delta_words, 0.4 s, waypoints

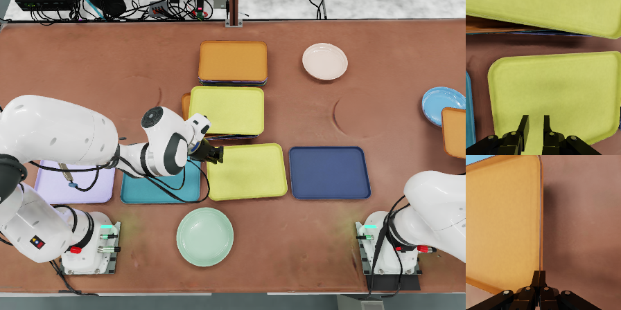R 1057 918 337, -40 91 11, 88 42 -21, 3. L -62 950 345, 43 90 0, 90 -43 2, 21. Camera 1043, -1 93 36, 100 1 0

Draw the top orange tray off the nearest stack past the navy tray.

R right 86 down 67 near 46 tipnear 1 ccw 13 tipleft 1 close 3 L right 3 away 1 tipaway 0 open 1
